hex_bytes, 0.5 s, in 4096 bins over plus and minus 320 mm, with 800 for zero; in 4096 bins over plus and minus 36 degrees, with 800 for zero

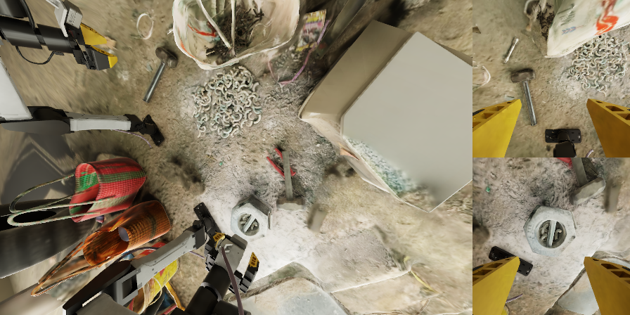R -149 380 -277, 7 98 19, 93 0 -36, 94. L -573 268 360, 38 87 31, 61 1 -79, 94. Camera 573, -37 93 -1, 93 37 0

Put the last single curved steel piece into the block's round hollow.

done
